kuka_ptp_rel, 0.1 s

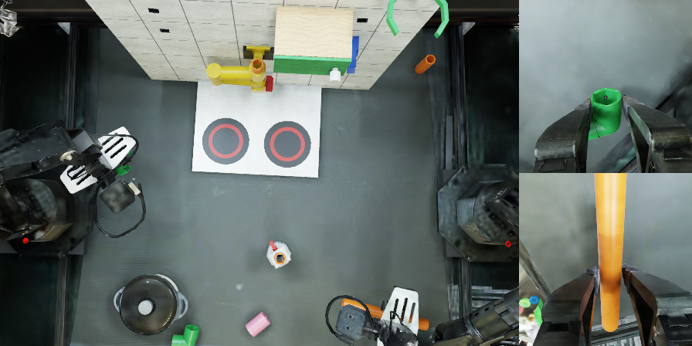R joints 43 2 33 -3 57 59, -206 -246 60, 6 -1 -100, 97 -23 6, 21. L joints 33 -23 58 -8 53 89, 91 297 64, -8 -10 -99, -63 78 -3, 29. Camera -2 0 949, 9 1 -100, 1 -100 -1

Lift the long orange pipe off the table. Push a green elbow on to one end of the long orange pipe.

R: PTP_REL {A1 -1.31, A2 -0.56, A3 -2.58, A4 -2.44, A5 4.06, A6 -1.82}
R: GRIP(0.0)
L: PTP_REL {A1 -1.50, A2 1.02, A3 -4.15, A4 -2.39, A5 4.82, A6 0.88}
L: GRIP(0.0)
